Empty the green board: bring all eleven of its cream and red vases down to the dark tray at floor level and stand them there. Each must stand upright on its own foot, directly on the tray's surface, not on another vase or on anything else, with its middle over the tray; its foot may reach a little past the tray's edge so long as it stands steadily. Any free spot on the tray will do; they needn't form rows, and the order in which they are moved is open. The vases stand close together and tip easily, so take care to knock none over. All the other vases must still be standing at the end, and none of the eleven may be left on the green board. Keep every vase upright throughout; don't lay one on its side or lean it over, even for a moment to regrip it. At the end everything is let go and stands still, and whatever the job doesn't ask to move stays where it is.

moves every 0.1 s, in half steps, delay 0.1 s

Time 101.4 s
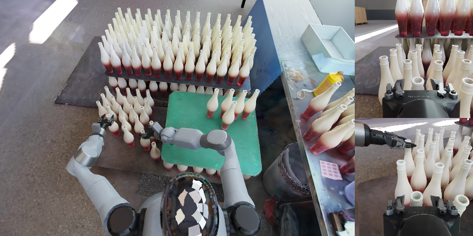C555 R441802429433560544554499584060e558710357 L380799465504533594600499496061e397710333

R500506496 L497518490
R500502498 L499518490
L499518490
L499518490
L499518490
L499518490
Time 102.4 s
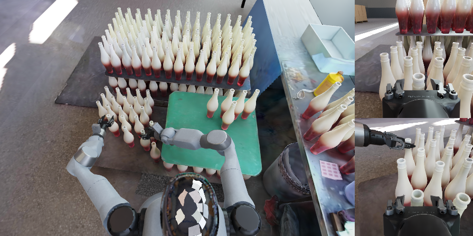C555 R441803428433560543554500584060e558710357 L380801464503534594600499497061e397710333

hold
R508478496 L499480490
R515458491 L499460480
R536430492500502500500 L512428475502504500500
R551414489 L534414470502506500500
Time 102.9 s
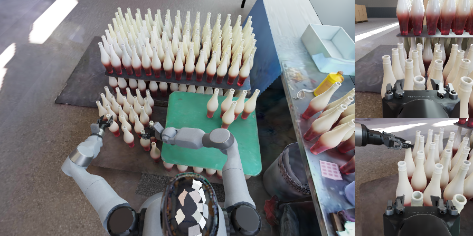C555 R443799427433560544554500584060e561707358 L379798461503535594600500497061e395705331

R574414497500506500500 L567414476500508498500
R588420504500508500500 L595424480500510498500
R597430506500508500500 L607432485500512498500
R597430510500508500500 L605434483500512498500
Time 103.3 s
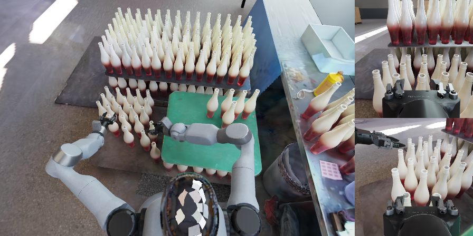C555 R459782427435560547559500581060e579694356 L393781456508535593600500491061e389687325

R597432510500508498500 L601434484500514500500
R597430510500508498500 L603434483500514500500
R597430510500510500500 L599434486500514498500e490464475
R599432510500510500500 L603432485502514498500e491468477
